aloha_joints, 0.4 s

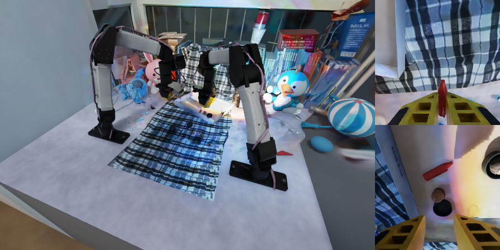R joints 40 127 110 -76 -4 -24, 312 -62 64, -10 2 -100, 89 -44 -9, 30. L joints -36 104 82 -68 0 64, 270 144 91, 0 0 -100, -98 18 0, 7. Camera -417 -215 532, 73 26 -63, 33 -94 -1
[-0.628, 1.818, 1.428, -1.180, -0.003, 1.118, 0.07, 0.703, 2.225, 1.920, -1.324, -0.074, -0.418, 0.32]

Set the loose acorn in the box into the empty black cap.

[-0.626, 1.818, 1.428, -1.180, -0.005, 1.117, 0.00, 0.702, 2.233, 1.925, -1.319, -0.094, -0.432, 0.32]
